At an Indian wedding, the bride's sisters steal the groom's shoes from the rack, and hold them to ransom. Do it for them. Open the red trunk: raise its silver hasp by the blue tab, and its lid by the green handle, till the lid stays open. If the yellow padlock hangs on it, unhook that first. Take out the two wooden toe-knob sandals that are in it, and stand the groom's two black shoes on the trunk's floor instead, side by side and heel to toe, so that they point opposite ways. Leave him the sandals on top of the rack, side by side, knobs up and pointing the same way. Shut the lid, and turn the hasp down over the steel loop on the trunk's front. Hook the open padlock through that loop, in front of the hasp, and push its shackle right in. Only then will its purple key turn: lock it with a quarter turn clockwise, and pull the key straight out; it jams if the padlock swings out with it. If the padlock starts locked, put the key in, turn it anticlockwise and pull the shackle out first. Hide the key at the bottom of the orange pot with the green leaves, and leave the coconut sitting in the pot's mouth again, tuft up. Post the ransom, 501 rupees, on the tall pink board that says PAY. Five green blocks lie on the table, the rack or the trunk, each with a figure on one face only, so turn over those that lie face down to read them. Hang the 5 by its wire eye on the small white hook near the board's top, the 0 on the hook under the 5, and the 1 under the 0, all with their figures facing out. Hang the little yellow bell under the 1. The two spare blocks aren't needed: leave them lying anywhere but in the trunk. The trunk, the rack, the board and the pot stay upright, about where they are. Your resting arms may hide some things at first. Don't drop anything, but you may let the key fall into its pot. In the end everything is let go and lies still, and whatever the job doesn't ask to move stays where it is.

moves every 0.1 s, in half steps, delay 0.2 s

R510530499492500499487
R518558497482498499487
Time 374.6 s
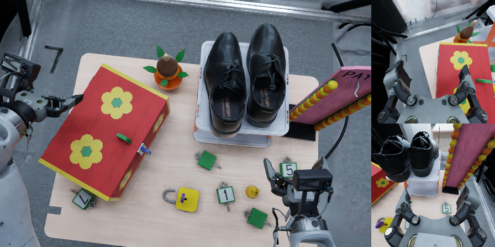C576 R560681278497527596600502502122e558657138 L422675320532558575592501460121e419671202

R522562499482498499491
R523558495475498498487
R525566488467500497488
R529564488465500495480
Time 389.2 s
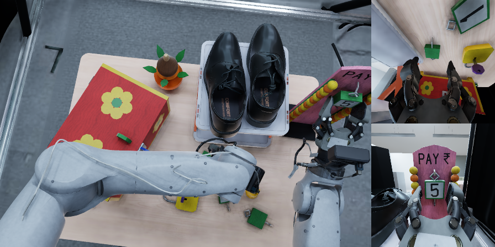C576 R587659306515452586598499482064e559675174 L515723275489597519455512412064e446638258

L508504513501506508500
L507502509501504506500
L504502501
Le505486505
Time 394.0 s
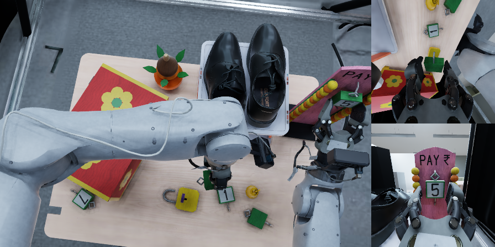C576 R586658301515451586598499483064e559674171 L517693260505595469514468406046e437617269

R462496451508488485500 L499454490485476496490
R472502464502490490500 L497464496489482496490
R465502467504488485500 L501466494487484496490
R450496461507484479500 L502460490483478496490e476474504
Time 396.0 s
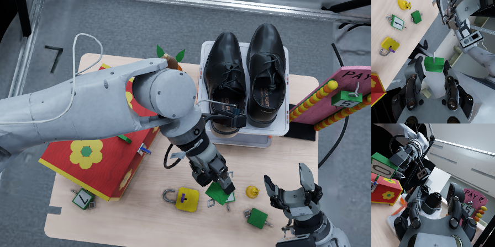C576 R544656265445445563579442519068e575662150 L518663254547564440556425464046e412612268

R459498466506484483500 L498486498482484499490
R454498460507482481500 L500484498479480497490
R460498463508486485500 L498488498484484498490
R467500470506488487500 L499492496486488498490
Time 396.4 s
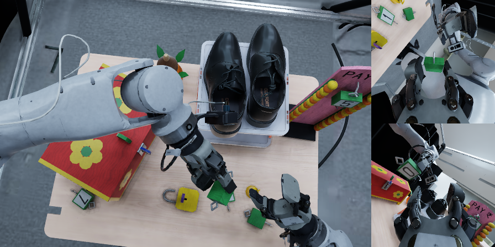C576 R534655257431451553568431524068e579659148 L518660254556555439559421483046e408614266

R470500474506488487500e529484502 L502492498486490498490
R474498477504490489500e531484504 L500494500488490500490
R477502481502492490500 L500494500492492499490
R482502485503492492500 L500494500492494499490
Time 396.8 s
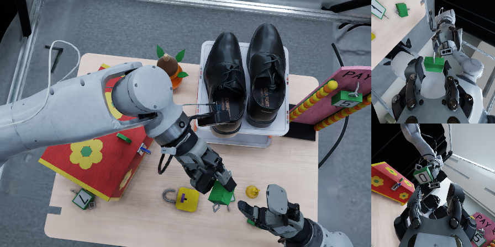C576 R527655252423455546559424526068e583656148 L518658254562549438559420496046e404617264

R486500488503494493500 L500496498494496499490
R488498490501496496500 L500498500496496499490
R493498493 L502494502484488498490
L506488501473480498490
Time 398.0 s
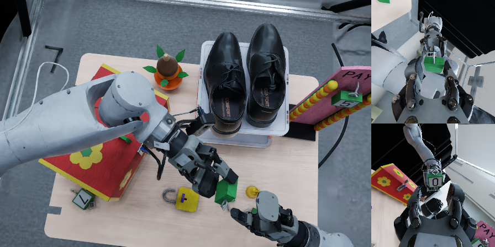C576 R524655249420458542555421527068e587654149 L519654255575531442555421529046e399626259

R482486513504498497500
R464474528507494495500
R467472523508496497500
R480482513
R487492506
R487492506
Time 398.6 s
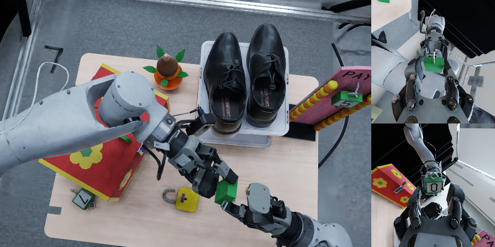C576 R519651253418459539553419525068e587657152 L519654254575531442555421529046e399626259

R487492506
R487492506
R492496503500500500464
R498498502500500500464
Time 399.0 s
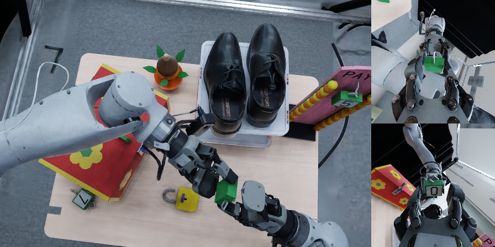C576 R516650254418459539553419526068e586657153 L519654254575531442555421529046e399626259

R500500502500500500475
R500498502500500500487
R500498502500500500487
R500500502500500500487
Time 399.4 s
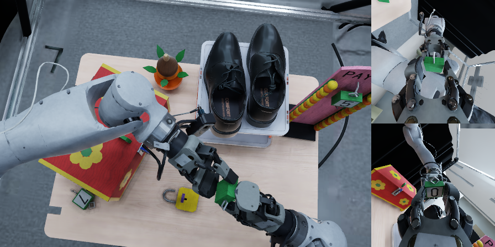C576 R516650254418459539553419526046e586658153 L519654255575531442554421529046e399626259

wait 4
L500502498500500500524
L500502498500500500524
L500502500500500500519
hold
hold
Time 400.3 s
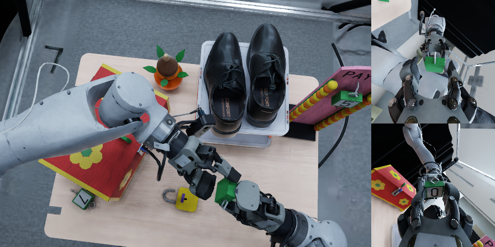C576 R516650254418459539553419526046e586658153 L519654254575530441555421529069e399625259

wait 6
R512504496 L476492518502502502500
R521510495498502502490 L453484535504504501500
R520510497 L459486536
R533512515491510507490 L473502522514510500500
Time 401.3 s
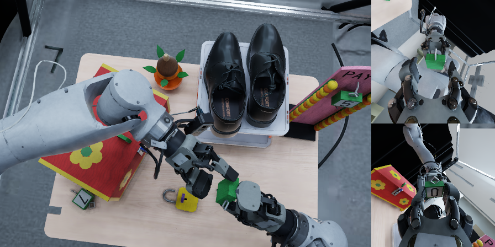C576 R518651254418458540554420526046e586658152 L514653257574531440555421527070e398624259

R549514533484518514490 L477516509524522500500
R556520540478524517490 L477522509527526502493
R556520540477524520490 L479522507527526502493
R558518540477524520490 L479524509527526502491
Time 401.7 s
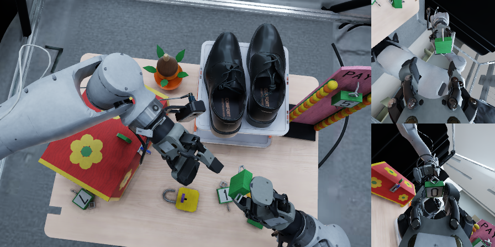C576 R526654259427456553563427527046e584657150 L509656260566540436558419509068e398619261

R559520542479524519490 L479522509528528500495
R558520540479524519490 L479522509529528502493
R558520540479524519490 L479522509527528502500
R558518540479524519490 L479522509527528502494
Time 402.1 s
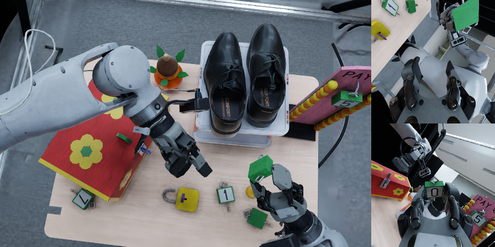C576 R540659269446458573579444526046e578658147 L503662261550556434557421477057e403615264

R560518540479524519490 L479524509527526502500
R560516540481524519490 L479522509527528502494e516460512
R558516540481524519490 L479522507525528502495e518456513
R558514540481524519490 L477522511525528502494
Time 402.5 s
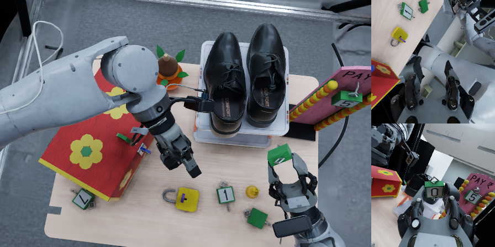C576 R551663276463464585588457520046e574660146 L499667263538567436551427454051e406611266

R558512540481524519490 L477524511527530502500
R558510540481522519490 L479522509525530502494
R558510540483522521490 L479520507523530503495e517458508
R561510542483524521490 L479520509523532503493e519452507
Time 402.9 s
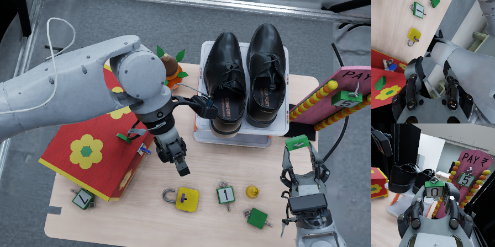C576 R565669285485476596596475509046e568662147 L493673266523580444538440430043e409604268

R561510542483524519490 L475520512525532504500
R560508540483524519490 L477520511525532504494
R560508540483524521490 L479520509523532505500
R561508542483524521490 L481520509521532505494e521458503
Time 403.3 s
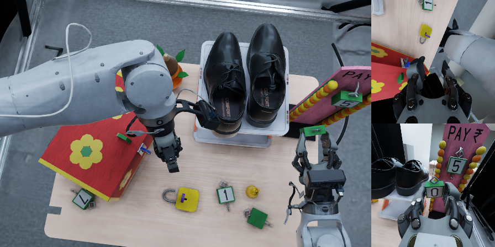C576 R577674293504491600599489495046e564666152 L487677269509589455521454414036e412597269

R563506541483522519490 L479520509521532503500e520452501
R538496525492512511490 L474518514523532505500
R514488510 L476520514521532505500
R502494502 L481520511521534505500
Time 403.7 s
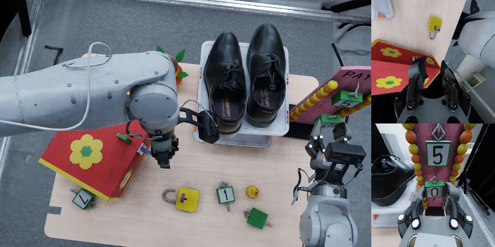C576 R586677299516502599599499484046e562669156 L483681272499595467504467406031e415592269

R502496502 L481520509521532505500e514472500
R502496502 L479520509521532505500e514468498
R502496500 L476518514521534507500
L479518509519530505500
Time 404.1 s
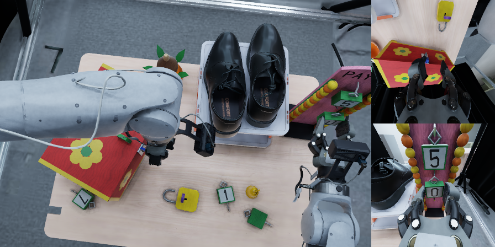C576 R586676299516502599599499484046e562669157 L479686276490598484482482403031e416589269

L484516504515526504500
L488512504510520502500
L494506501506512501500
L494506501504510501500
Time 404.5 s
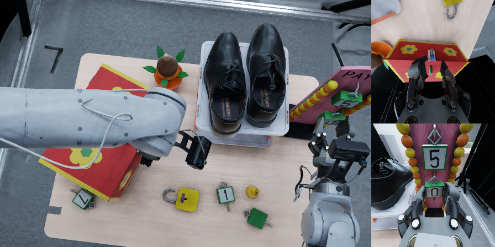C576 R586676299516502599599499484046e562669157 L475689278485599498465493407031e417587269

L492506503506512501500
L490508503508514501500
L490508501508514501500
L492508501506512501500e502492500
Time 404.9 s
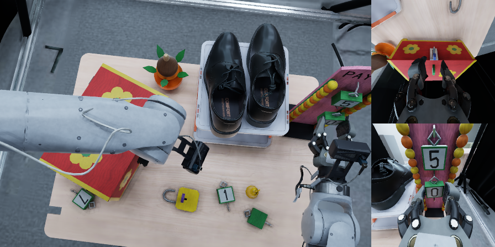C576 R586676299516502599599499484046e562669157 L474690280484599505457497410031e417586269

L496504499502506502500e504492499
hold
hold
hold
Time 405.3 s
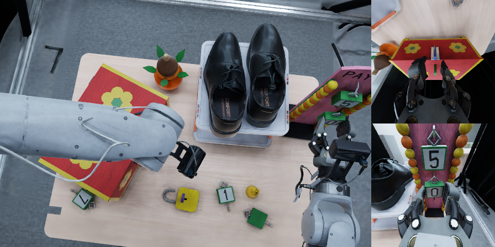C576 R586676299516502599599499484046e561670158 L472691280483598508452499412031e417586269

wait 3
R502498514502510500490
R503498522502518500490
R493498523502512502490
R495502519
R498506516
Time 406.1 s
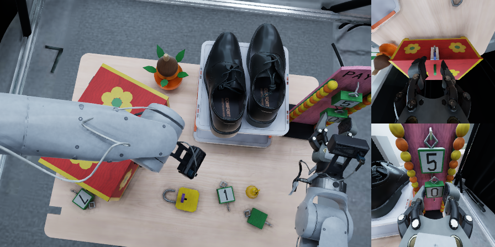C576 R587675302525500597597499475046e559671160 L473691280483598508452499412031e417586269

R498512514
R498514512
R497510508
R497510507
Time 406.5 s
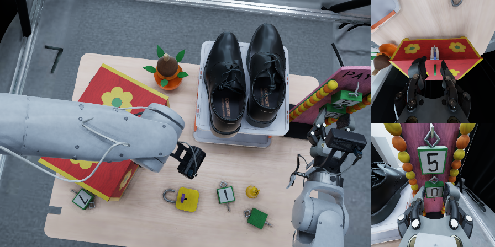C576 R588677304525500597597499475046e558672163 L473691280483598508452499412031e417586269

R497512507
R497510505500500500519
R494504503500500500519
R494502503500498500515
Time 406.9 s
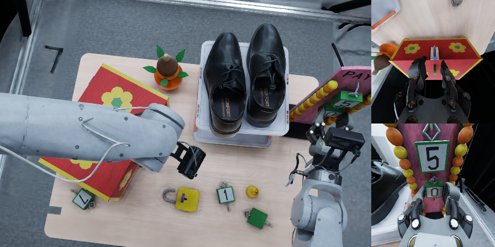C576 R588678305525500597597499475049e558672164 L473691280483598508452499412031e417586269

R496502503
R498502502
R498502502
hold
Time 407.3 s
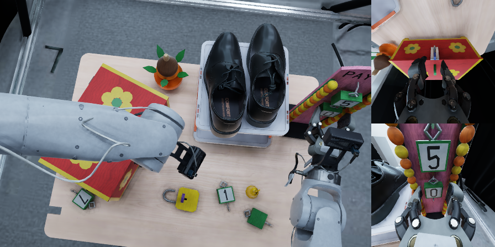C576 R588678305525500597597499475063e558672164 L473691280483598508452499412031e417586269

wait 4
L497520496
L493538495
L491534493
L492528499
L495530505
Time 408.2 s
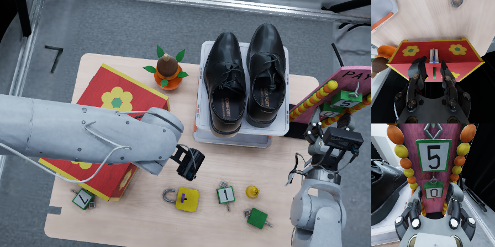C576 R588678305525500597597499475063e558672164 L472696279483598508452499412031e417588269

L494524503
L498510502500498500469
L500504502502498500469
L500502502502498500482
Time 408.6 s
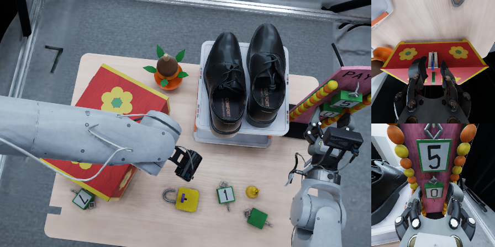C576 R587678305525500597597499475063e558672164 L471700279483598508452499412019e417591270

L500502500500500500494
L500502500500500500494
L500502500500500500494
L498500500492500485494
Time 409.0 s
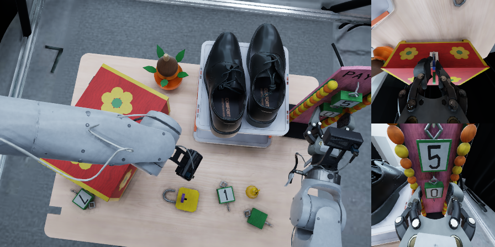C576 R587678305525500597597499475063e558672164 L471700280483598509453500412006e415591269

L498496500484498472494
L498494500481496464494
L498496500483498466494e415528472
L496496501483498466494e421532469
L496496501481498466494
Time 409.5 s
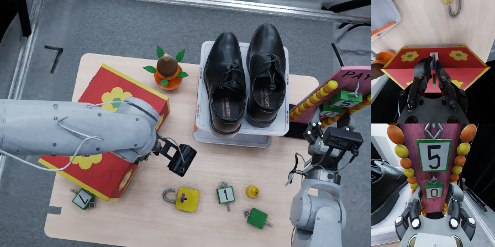C576 R587678305525500597597499475063e558672164 L472698279508600495452500412006e401593265

L496496501481498466494
L496496501481498466494
L494498501481496464494
L494498503481496464494
